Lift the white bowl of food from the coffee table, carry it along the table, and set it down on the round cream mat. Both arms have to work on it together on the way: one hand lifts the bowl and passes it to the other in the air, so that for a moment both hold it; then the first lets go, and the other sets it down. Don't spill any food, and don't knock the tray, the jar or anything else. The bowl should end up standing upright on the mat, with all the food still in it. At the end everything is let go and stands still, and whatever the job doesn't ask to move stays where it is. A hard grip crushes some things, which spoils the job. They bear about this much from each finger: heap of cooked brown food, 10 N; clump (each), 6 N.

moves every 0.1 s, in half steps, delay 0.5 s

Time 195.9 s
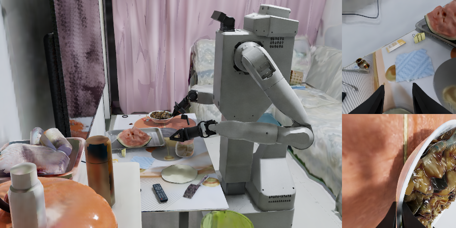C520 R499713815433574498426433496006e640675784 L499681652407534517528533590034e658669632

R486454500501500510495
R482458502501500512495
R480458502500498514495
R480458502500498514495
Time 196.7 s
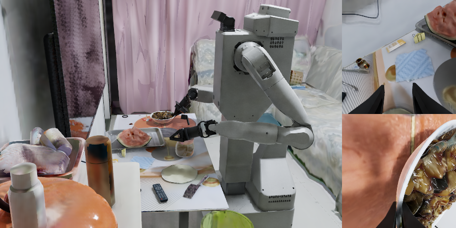C520 R503712815439579497421439497006e640675785 L499681652407534517528533590034e658669632

R492488499
R496496500
R496496500
R496496500
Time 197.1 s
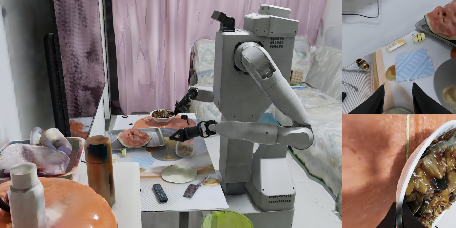C520 R502709815436577498423436497006e640675785 L499681652407534517528533590034e658669632

hold
hold
hold
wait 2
R500494500 L502498502496506502500
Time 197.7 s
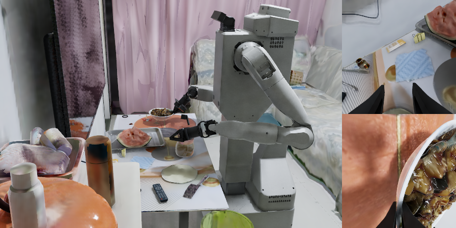C520 R500707815435576497424435496006e640675785 L499681652407534517528533590034e658669632

R500486500 L504498504492510501500
R502466500 L509492509484518502500
R502450500 L513488514477524503500
R500434500500498500495 L516484518477524503495
R498426496500492502495 L518484520480524502495
R498440496500492502495 L514486520486518502500
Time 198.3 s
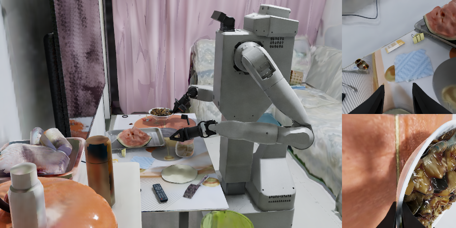C520 R500706815434575498425434496006e640675786 L499681653408534518530534589034e658668630

R502444484500488500495e500490538 L516484518486516502500
R510446469500484496495e501488542 L520484520484518502500
R512440463500482498495 L521480527484520502500
R512452451500480500495 L523478527484520502494
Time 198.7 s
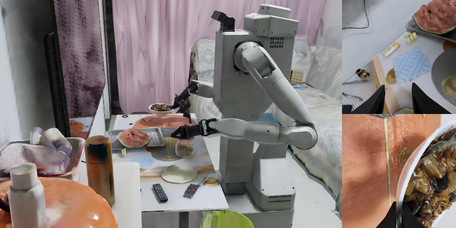C520 R500696815435576496424435495006e639675788 L502679655410536527542547578031e657664619

R513472439500478500495 L523476527484518502494
R518486434500478496495 L525478529484518502500
R518498430500476496495 L525480529484520502500
R516500429500474498495e511484529 L525480525482522502500
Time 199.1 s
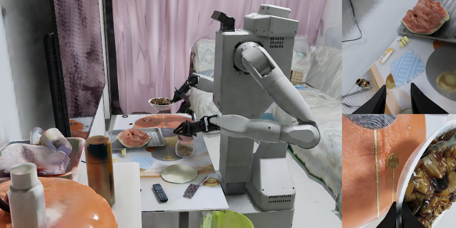C520 R500684810435575490425434488006e638673795 L505675659414538534550555567030e657660611

R513504441500476498495e507486529 L520482520484518502500
R513506441500476498495 L518482520484518502500
R509506435500474498495 L520484522482520502500
R509506443498478498495 L514484518484518502500
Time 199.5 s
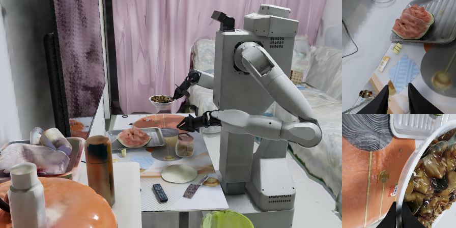C520 R502677798437575481429434477006e639672799 L510671665418540541557563553024e655654602

R507502440498476498495 L510484515484518502500
R505500438500476498495 L510484515481520504500
R505502442500478498495 L509486513485518504500
R505500438498478500495e475498527 L507488511485518504500
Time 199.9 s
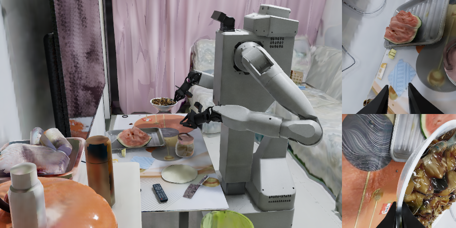C520 R504677785441575470434434464006e639670803 L514668669423545546562569537024e652649593

R503500434500476500495e468500531 L508492515484520502500
R503502438500476498495 L506490517484518502500
R501500438498478500495 L501490512483518504500
R499502436500478500495 L499492512483518506500
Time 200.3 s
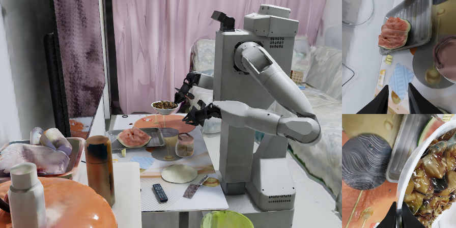C520 R505677772448576461440434454006e636670807 L517665672429549550565573520024e647645586

R502506430500478498495 L499494512483518504500
R502502428500478498495 L499494512483518504500
R500500428498480498495 L495494509483520506500
R500500434498482498495 L495496509485520504500
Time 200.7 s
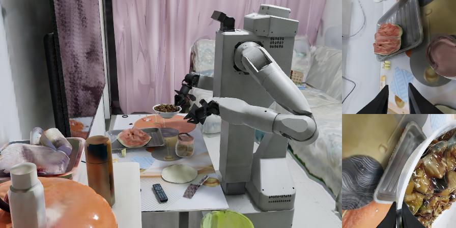C520 R506676759455575452449434444006e630670812 L519664675435555553566575504024e640641580

R500502434500486500495e454514495 L493500507481520504500
R501504440500488500495e461514492 L493502507481522506500
R501502456498492498495 L489498505485516506500
R500502466498494498495 L488502503483516504500
